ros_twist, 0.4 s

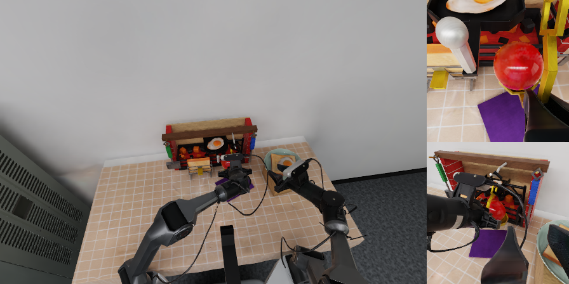R 280 -244 265, 82 46 -33, 48 -87 -1, 42. L 388 -99 141, 73 -3 -69, -3 -100 2, 7. Camera -121 14 939, 65 -4 -76, -10 -99 -3

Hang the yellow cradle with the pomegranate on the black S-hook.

right_twist: {linear: {x: 0.000, y: 0.000, z: 0.000}, angular: {x: 0.00, y: 0.00, z: 0.00}}
right_gripper: {position: 0.042}
left_twist: {linear: {x: 0.001, y: -0.020, z: -0.020}, angular: {x: 0.00, y: 0.00, z: 0.00}}
left_gripper: {position: 0.000}
